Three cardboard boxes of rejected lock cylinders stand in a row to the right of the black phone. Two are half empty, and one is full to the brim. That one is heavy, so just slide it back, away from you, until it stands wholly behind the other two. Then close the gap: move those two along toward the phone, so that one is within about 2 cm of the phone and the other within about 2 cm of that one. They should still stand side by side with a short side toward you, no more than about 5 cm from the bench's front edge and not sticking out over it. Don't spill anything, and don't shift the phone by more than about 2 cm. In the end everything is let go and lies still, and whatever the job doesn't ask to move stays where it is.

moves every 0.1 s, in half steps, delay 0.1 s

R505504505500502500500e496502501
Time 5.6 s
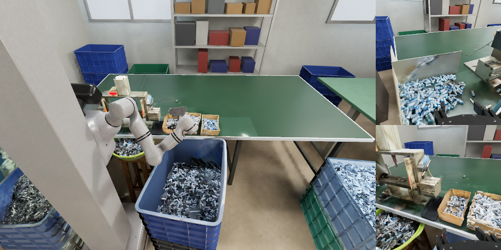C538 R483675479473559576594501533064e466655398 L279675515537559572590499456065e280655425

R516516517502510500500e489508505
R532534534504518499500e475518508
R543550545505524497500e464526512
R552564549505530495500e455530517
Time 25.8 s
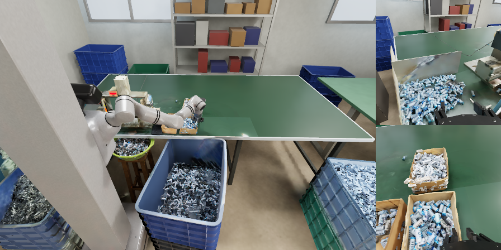C538 R523702527504582558599505487026e484639442 L279675515537559572590499456065e280655425

R496514511
R496516511
R496514509
R495508505500500500479
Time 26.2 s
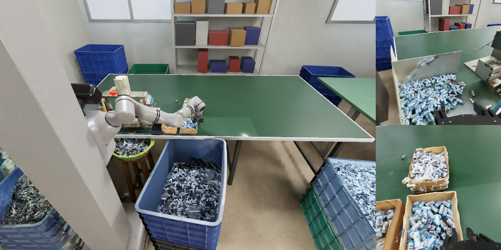C538 R523704528504582558599505487026e483639444 L279675515537559572590499456065e280655425

R497504503500500500479
R496502501500500500487
hold
hold
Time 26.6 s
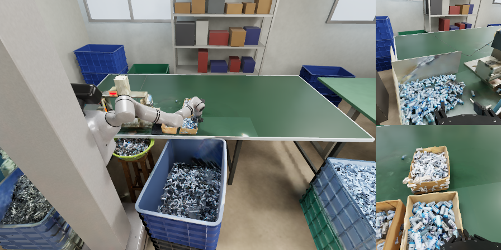C538 R523704529503581558599505487005e483639445 L279675515537559572590499456065e280655425

hold
R496502501498500500506
R492502502
R488502503
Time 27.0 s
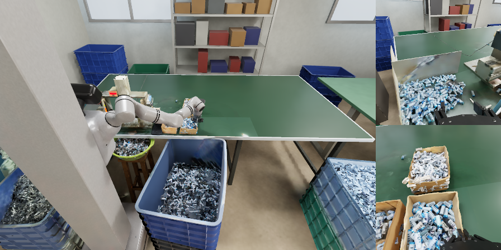C538 R523704529504582558599505486005e483639444 L279675515537559572590499456065e280655425

R484502504
R482502504
R484502504
R484502504
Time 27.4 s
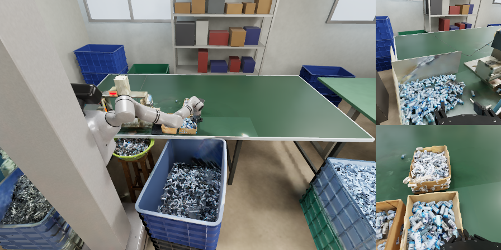C538 R522704529505582557599504486005e482640444 L279675515537559572590499456065e280655425

R482502504
R481502504
R481504504
R482504504
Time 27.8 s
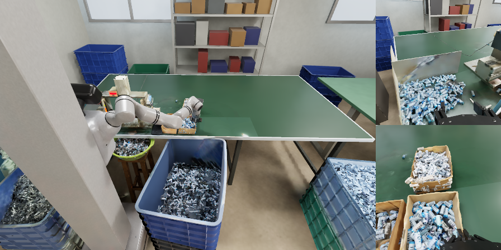C538 R520704530505582557599504486005e481641444 L279675515537559572590499456065e280655425

R481504504
R481504504
R481504504
R484504502
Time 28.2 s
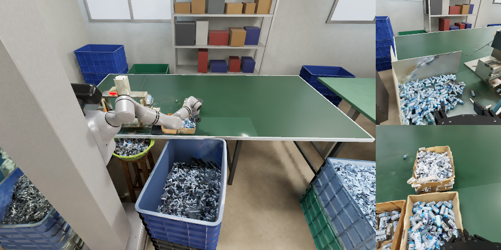C538 R519704530505582557599504486005e481642443 L279675515537559572590499456065e280655425

R488504501
R490504500
R490504500
R490504500
R490504500
R490504500
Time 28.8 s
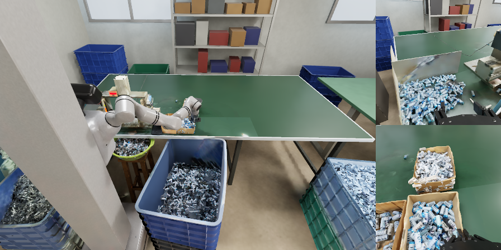C538 R518704530505582557599504486005e481642443 L279675515537559572590499456065e280655425

R492504502
R492504502
R500502500500498502514
R506502501500498502511
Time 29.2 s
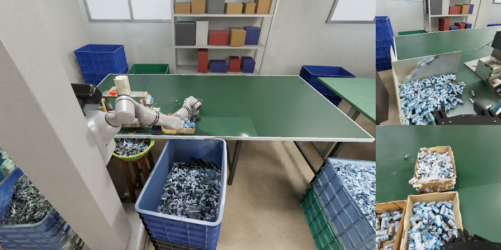C538 R518705530504582557599505486006e481642443 L279675515537559572590499456065e280655425

R508480500500500500508
R511452504
R510440491502502498512
R511442475500502498512
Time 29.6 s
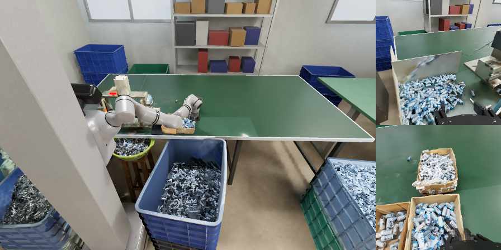C538 R517700530502582557599506487017e482641443 L279675515537559572590499456065e280655425

R511446467500502498521
R508450465502500498515
R510454463501500496523
R510456463500502498516
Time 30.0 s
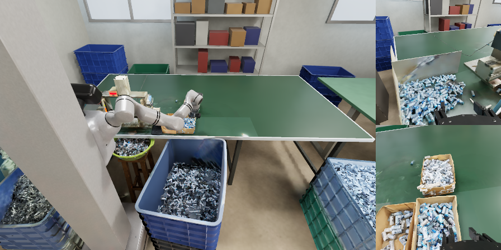C538 R517690524502582558599506488040e485640438 L279675515537559572590499456065e280655425

R509456467500502498520
R510458471502502498513
R509474484502502498508
R509490494
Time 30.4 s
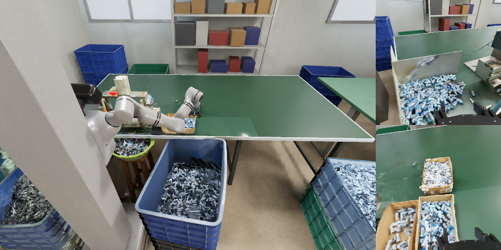C538 R517683518502582558599506488062e486639434 L279675515537559572590499456065e280655425

R508496498
R508496500
R508496500
R508496500
R508496500
R508496500
R506496501
R504498499
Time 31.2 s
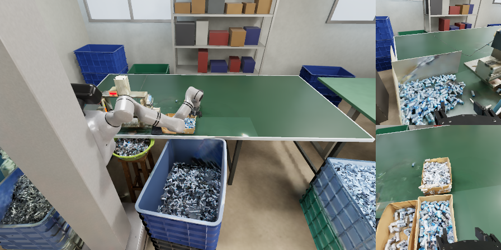C538 R518682518503582558599506487063e487639434 L279675515537559572590499456065e280655425

hold
hold
hold
hold
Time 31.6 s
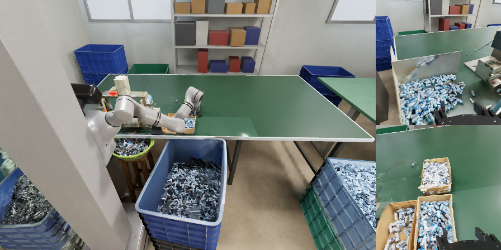C538 R518682518503582558599506487063e487638434 L279675515537559572590499456065e280655425

hold
hold
hold
hold
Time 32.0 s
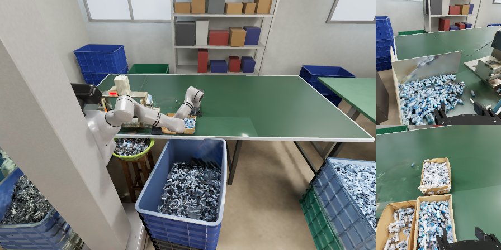C538 R518682518503582558599505487063e487638434 L279675515537559572590499456065e280655425

hold
hold
hold
hold
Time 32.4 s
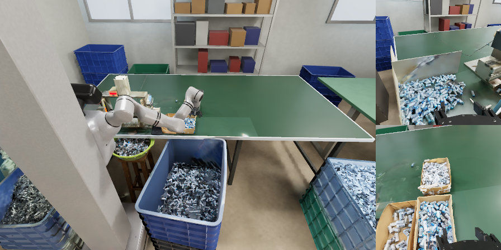C538 R518682518503582558599505487063e487638434 L279675515537559572590499456065e280655425

done
